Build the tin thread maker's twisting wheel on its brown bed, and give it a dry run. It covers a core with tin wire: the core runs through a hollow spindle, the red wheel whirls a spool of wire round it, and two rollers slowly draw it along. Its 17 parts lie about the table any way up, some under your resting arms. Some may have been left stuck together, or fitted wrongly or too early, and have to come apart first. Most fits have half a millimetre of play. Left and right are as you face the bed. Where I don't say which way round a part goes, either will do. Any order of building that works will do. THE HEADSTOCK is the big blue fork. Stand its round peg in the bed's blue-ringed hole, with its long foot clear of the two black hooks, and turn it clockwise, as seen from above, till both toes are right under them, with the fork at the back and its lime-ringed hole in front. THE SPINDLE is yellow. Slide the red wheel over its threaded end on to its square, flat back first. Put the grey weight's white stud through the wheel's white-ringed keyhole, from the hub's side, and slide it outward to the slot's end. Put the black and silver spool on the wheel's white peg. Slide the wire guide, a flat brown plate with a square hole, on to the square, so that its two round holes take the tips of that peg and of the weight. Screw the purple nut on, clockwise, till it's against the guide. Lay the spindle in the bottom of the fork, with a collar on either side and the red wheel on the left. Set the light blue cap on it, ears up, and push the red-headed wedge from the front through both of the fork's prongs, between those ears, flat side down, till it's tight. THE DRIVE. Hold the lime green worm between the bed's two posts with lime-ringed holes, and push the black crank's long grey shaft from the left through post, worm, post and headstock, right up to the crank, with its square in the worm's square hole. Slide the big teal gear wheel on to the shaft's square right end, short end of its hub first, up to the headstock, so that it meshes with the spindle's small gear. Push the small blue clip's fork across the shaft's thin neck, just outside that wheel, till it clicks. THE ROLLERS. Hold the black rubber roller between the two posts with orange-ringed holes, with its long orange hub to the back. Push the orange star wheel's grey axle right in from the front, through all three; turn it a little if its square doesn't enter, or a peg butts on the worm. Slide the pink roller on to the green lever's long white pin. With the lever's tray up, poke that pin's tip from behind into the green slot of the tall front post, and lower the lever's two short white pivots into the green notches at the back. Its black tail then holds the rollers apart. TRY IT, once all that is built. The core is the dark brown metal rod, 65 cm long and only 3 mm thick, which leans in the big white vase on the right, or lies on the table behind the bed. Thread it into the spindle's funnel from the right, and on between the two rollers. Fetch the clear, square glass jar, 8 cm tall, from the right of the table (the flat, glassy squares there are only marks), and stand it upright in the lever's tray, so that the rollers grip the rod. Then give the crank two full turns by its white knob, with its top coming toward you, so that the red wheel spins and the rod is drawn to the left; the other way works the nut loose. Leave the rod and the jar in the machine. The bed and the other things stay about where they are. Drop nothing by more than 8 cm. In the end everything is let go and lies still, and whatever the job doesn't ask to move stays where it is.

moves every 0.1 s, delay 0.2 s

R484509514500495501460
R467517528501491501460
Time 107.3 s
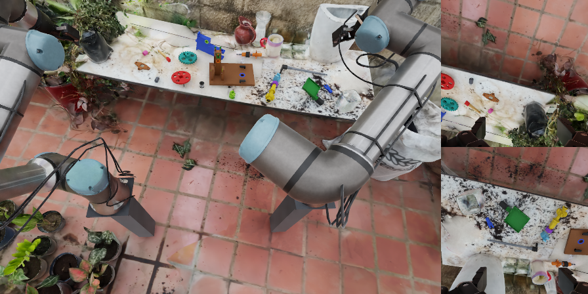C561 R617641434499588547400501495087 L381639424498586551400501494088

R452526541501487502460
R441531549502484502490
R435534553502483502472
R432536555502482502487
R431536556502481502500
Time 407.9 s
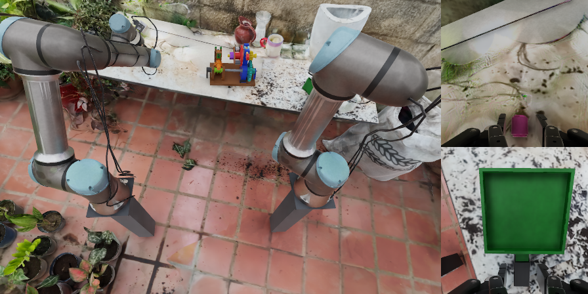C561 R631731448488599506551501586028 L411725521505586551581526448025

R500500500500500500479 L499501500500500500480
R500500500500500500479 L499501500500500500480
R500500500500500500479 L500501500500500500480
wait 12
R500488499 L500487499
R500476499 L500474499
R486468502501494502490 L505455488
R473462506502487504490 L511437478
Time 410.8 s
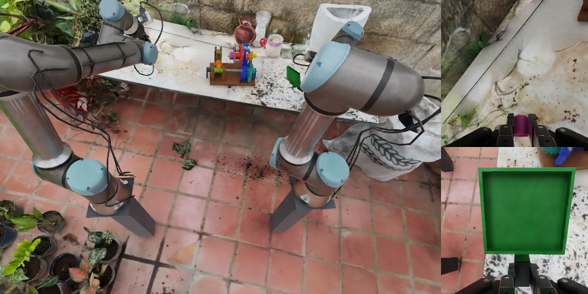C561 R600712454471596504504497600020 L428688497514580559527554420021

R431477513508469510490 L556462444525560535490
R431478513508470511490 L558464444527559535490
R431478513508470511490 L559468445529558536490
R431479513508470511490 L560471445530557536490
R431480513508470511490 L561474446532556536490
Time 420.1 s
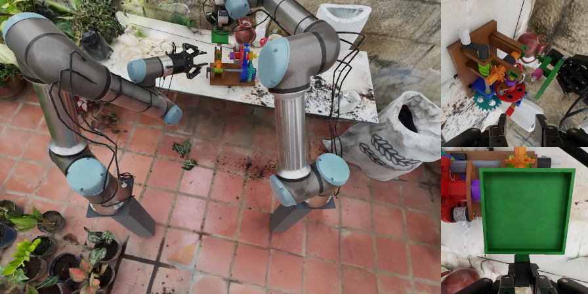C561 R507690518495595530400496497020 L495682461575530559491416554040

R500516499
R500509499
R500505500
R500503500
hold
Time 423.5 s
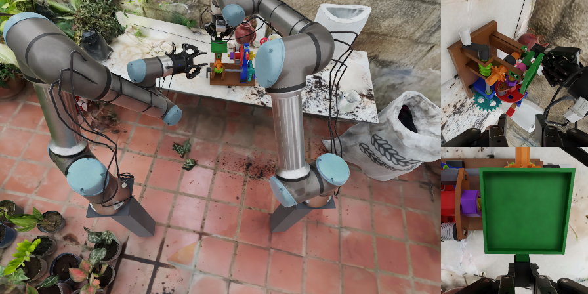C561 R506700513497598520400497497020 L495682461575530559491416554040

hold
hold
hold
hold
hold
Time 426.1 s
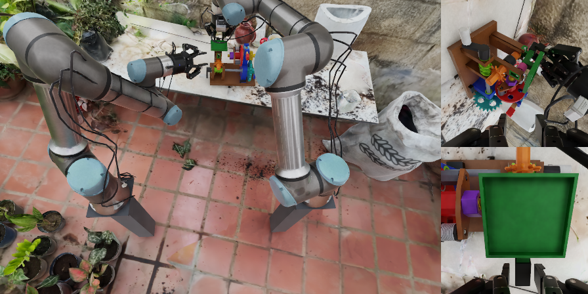C561 R506699513497598519400497497034 L495682461575530559491416554040

R501465509497522504490
R502475520496535507490
R503489532495546509500
R506503540494553510500
R508513545493557510500
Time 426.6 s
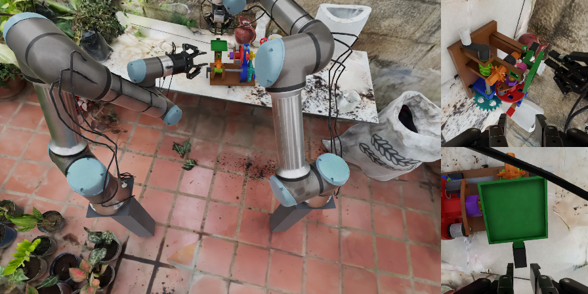C561 R507689516496598518402493517024 L495682461575530559491416554040

R509519547493559510500
R511527548493560509500
R511532548493560509500
R511539546492560508500
R511545544492560508500
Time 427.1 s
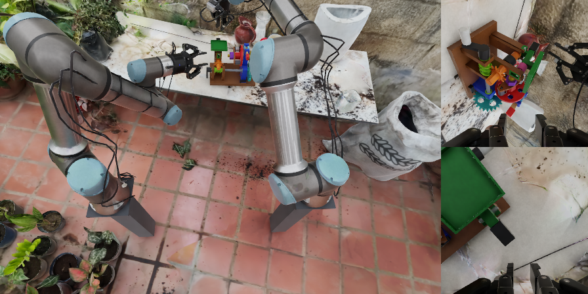C561 R509693529495599513430487570024 L495682461575530559491416554040

R511552540492560507500
R510558537492561507500
R508566531492561506500
R507572526492561506500
R505558518494546504500
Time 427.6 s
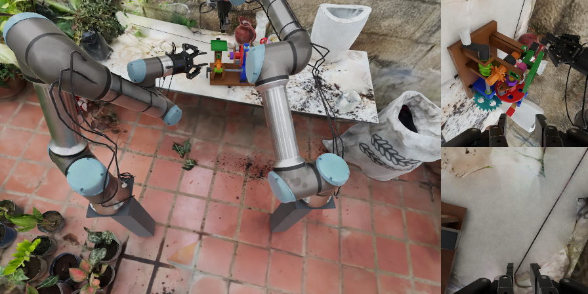C561 R511707542494599509486491599024 L495682461575530559491416554040

R503542512495531503500
R502525507497518502500
R501514504498509501500
R501508502499504500500
R501506501
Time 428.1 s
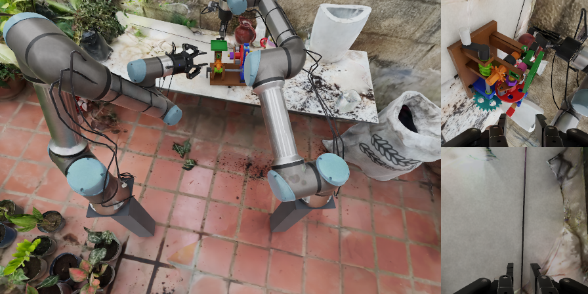C561 R512720546493600506524496597024 L495682461575530559491416554040

R501504500
R501502500
hold
hold
hold
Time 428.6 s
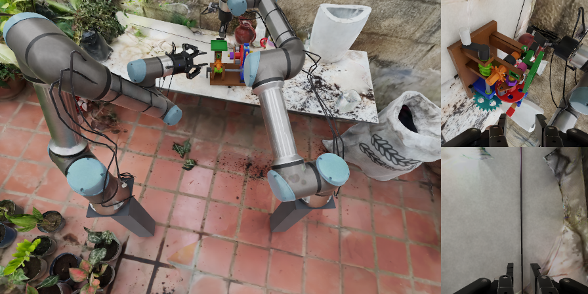C561 R513722546494600505526496597024 L495682461575530559491416554040

hold
hold
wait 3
R498509503500500500491
R497520505500500500491
R496527506500500500491
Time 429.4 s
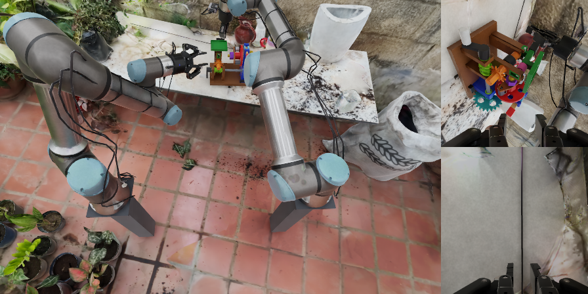C561 R513722546494600505525497597024 L495682461575530559491416554040

R495534506
R496532504
R496530503
R497522501
R498517500
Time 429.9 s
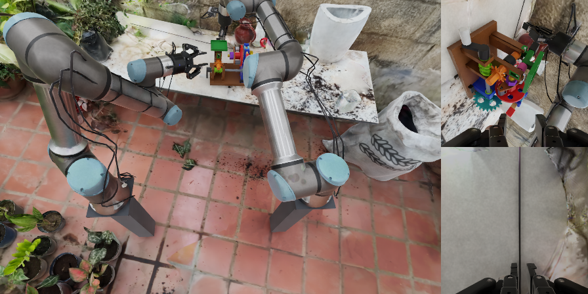C561 R512729548494600506525496597015 L495682461575530559491416554040

R498511499
R498507499
R498505499
R499504499
R499504499
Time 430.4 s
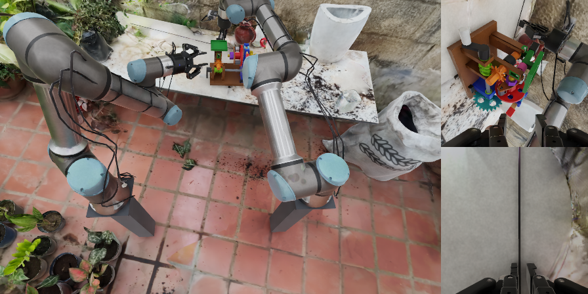C561 R512733548494600506525496597015 L495682461575530559491416554040

R499502499
hold
hold
hold
hold
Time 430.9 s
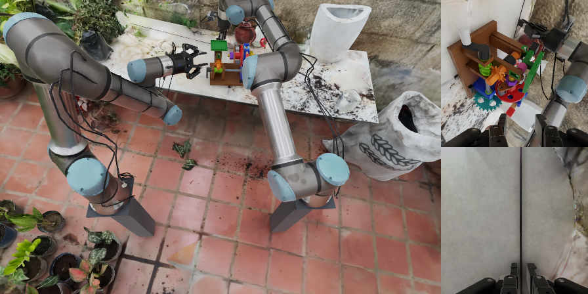C561 R511734548494600505525497597015 L495682461575530559491416554040

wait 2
R500500501
R500501501
hold
R500503501
R500503500
R500504500
R500504500
R500504500
R500504500
R500504500
R500505500
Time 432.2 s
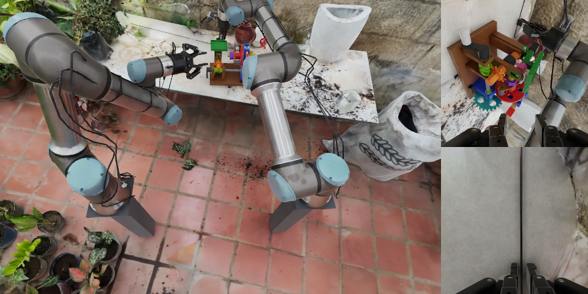C561 R511735548494600505525496597015 L495682461575530559491416554040

R500505500
R500500500
hold
R500499499
hold
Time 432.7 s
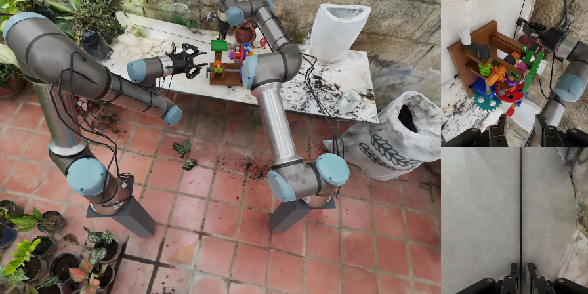C561 R511735548494600505525496597015 L495682461575530559491416554040

hold
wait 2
R500500500500500500485
R500500500500500500485
R500501500500500500485
hold
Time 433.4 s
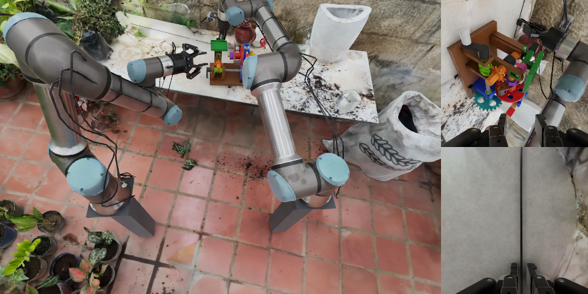C561 R511735548494600505525496597015 L495682461575530559491416554040

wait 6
R501495499
R502490498
R503482495
R505475493
R506468492
R507465491
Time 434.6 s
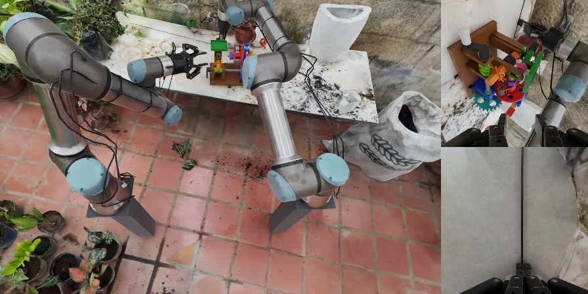C561 R511734547494600505525497597003 L495682461575530559491416554040

R507471493
R505478496
R504486498
R503491500
R502493500
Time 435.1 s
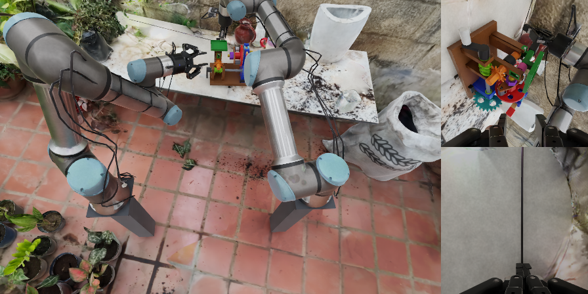C561 R513726545494600505525497597003 L495682461575530559491416554040

R502494500
R502495500
R501497501
R501498501
hold
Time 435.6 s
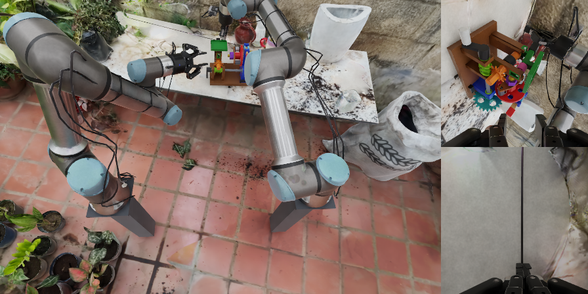C561 R513725545494600505525497597003 L495682461575530559491416554040

hold
hold
hold
R499502500
R499503499
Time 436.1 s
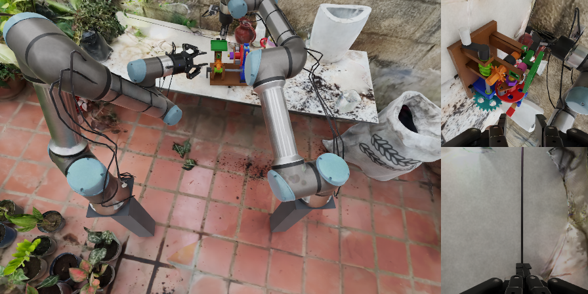C561 R513724545494600505525496597003 L495682461575530559491416554040

R499503499
R499503499
R499503499
R500502499
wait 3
R500498500
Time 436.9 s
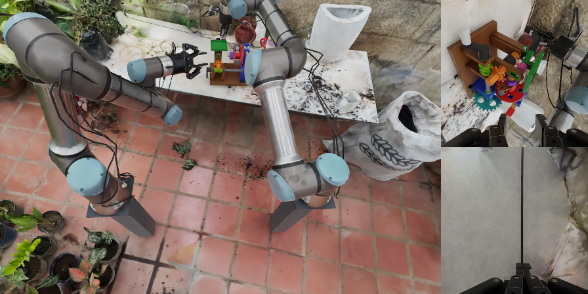C561 R513725545494600505525497597003 L495682461575530559491416554040

R500497501
R500497501
R500497501
R501487497
R503478492
R508461484
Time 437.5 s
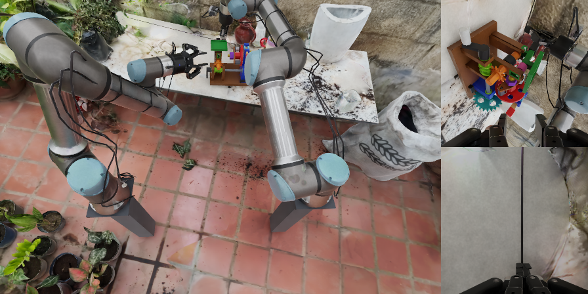C561 R513725545494600505525497597003 L495682461575530559491416554040

R512449477
R521439470501500500497
R528432465502499500497
R536431461506498499497
R542432459510497498497
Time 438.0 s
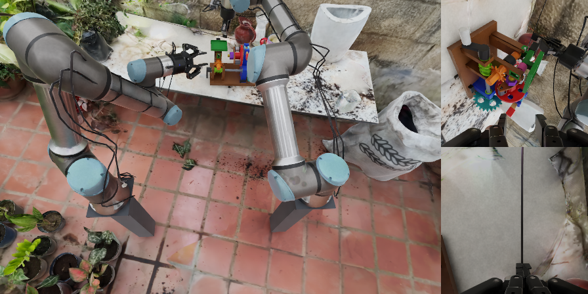C561 R516711539494600506525496597003 L495682461575530559491416554040

R550436458514496498497
R555440456516495498497
R561446455517494498497
R566451455517494497497
R570457455517494497497
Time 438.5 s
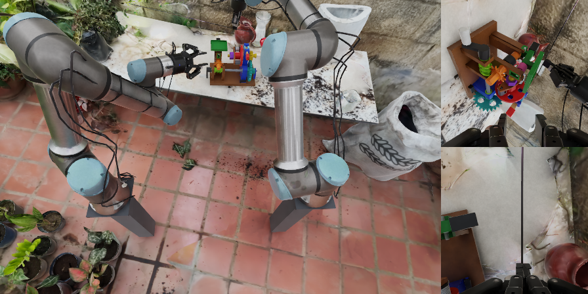C561 R530690527495598518521484596003 L495682461575530559491416554040

R573462455517495497497
R576467456517495497497
R578471457516495497497
R580476458516495497497
R582479459516495498497
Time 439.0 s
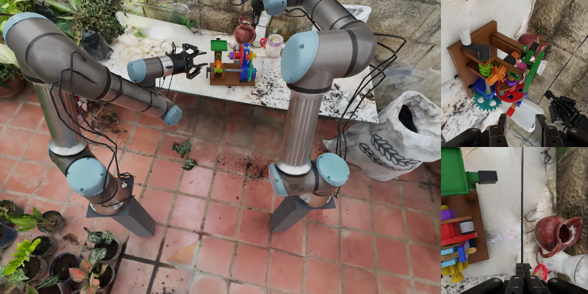C561 R551678514496594535515466593003 L495682461575530559491416554040

R583484460516495498497
R585487461516494498497
R586491462516494497497
R586493463516495497497
R587496465515495497497
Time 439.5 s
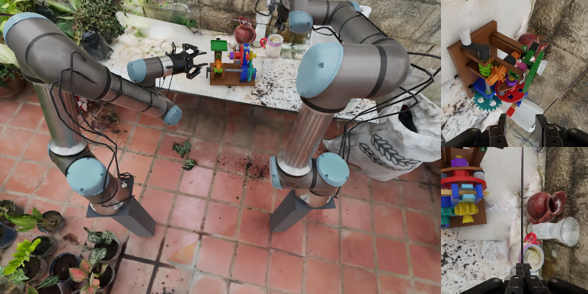C561 R576672502495587550509451587003 L495682461575530559491416554040

R587499466515495497497
R588502468515495497497 L511505501500499501500
R589504470515495498497 L522509501499498502500
R589507472515495498497 L532514501499497503500
R590509473514496498497 L539516501498497503500
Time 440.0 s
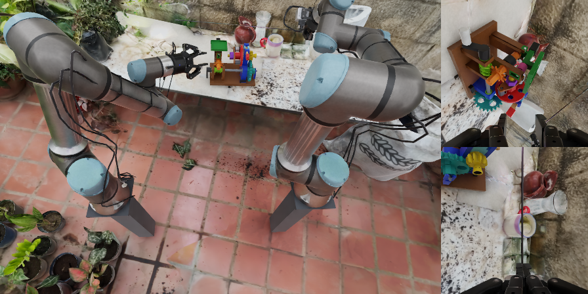C561 R603670493494578563503437578003 L496683461575530559491416554040

R590512475510497498497 L542518501498496503500
R590514477507498499497 L544518501498496503500
R590517479504499499497 L545519501498496503500
R590519481 L545519501498496504500
R590523484 L545519501498497504500
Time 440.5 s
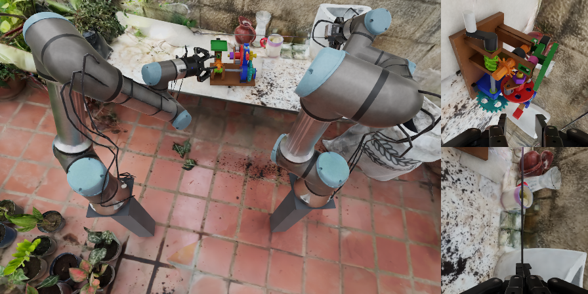C561 R630673486493570571499429570003 L507688462572534561492417556040

R591527486 L545519501498497504500
R590529490 L545519501498497504500
R590531493 L545519501498496504500
R589534497 L545520501497496504500
R588537501 L545520500497496504500
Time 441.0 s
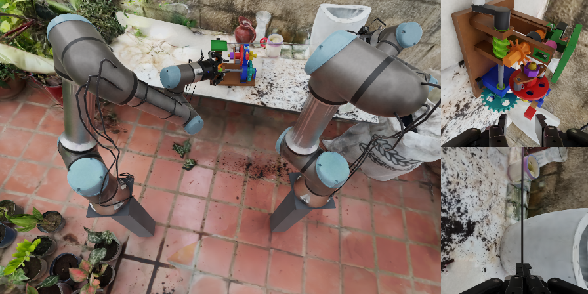C561 R657680482493569572499428569003 L521694462568538563493418557040

R586540507 L545520500497496503500
R585543512 L545519500498497503500
R581546520 L545519501498497503500
R578549526 L545519501498497504500
R566550532 L545519501498496504500
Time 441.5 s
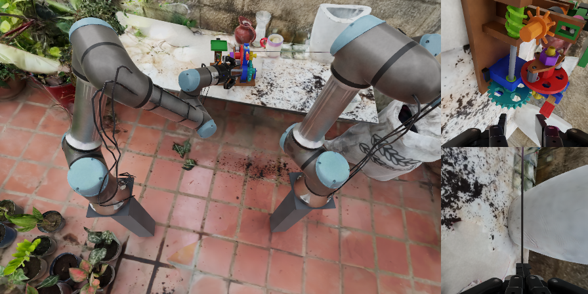C561 R682691484493569572499428569003 L534700463564542564494420559040

R556550536 L545520501498496504500
R536543533 L535515500498497503500
R519536528 L524510500
R504530524 L514506500
R496526521 L507503500
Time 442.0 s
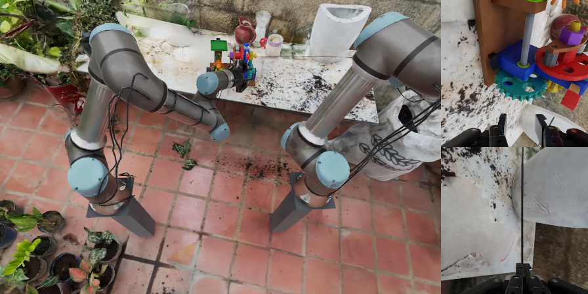C561 R699704494493569572499428569003 L546705463560546565495421561040

R495520515 L504501500
R496514510 L502500500
R498509506
R499506503
R499505501
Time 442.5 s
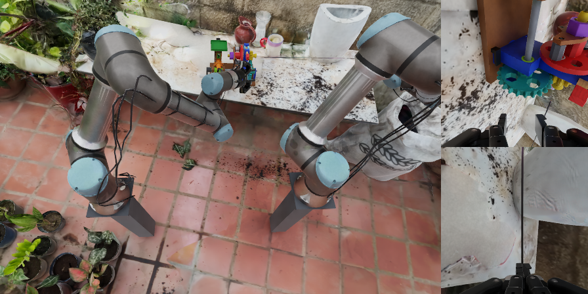C561 R698709499493569572499428569003 L548706463559547565495421561040

R500504500
R500502500
hold
hold
hold
